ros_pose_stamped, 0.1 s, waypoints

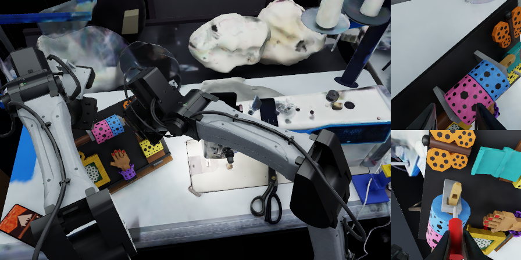R 379 201 210, 49 54 -68, -45 -51 -73, 11. L 388 300 242, 53 -13 -84, -25 -97 0, 33. Camera -95 109 820, 58 -7 -81, -13 -99 0
right_pose: {position: {x: 0.3794, y: 0.2011, z: 0.2105}, orientation: {x: -0.858, y: 0.324, z: -0.148, w: 0.371}}
right_gripper: {position: 0.0112}
left_pose: {position: {x: 0.3878, y: 0.3001, z: 0.2419}, orientation: {x: 0.952, y: -0.122, z: 0.280, w: 0.033}}
left_gripper: {position: 0.0332}

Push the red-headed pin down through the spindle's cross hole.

right_pose: {position: {x: 0.3843, y: 0.2002, z: 0.2093}, orientation: {x: -0.858, y: 0.326, z: -0.145, w: 0.369}}
right_gripper: {position: 0.0000}
left_pose: {position: {x: 0.3874, y: 0.3000, z: 0.2424}, orientation: {x: 0.952, y: -0.119, z: 0.281, w: 0.036}}
left_gripper: {position: 0.0335}
